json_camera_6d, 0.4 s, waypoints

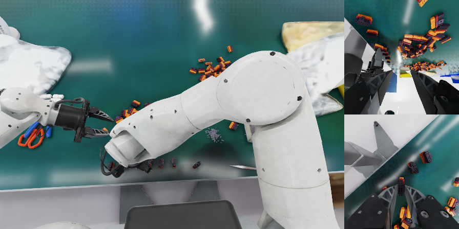R -136 176 653, -13 44 89, -77 -61 19, 14. L -221 41 606, 80 25 54, -5 -88 48, 43. Camera 713, 0 -48 -88
{"right": {"position": [-0.136, 0.176, 0.653], "rotation": [-0.622, 0.661, -0.421, -0.772, -0.607, 0.188], "gripper": 0.014}, "left": {"position": [-0.221, 0.041, 0.606], "rotation": [-0.596, 0.412, 0.689, -0.052, -0.876, 0.479], "gripper": 0.043}}

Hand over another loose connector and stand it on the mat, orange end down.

{"right": {"position": [-0.139, 0.184, 0.663], "rotation": [-0.728, 0.602, -0.329, -0.686, -0.636, 0.353], "gripper": 0.007}, "left": {"position": [-0.221, 0.041, 0.606], "rotation": [-0.596, 0.412, 0.689, -0.052, -0.876, 0.479], "gripper": 0.044}}
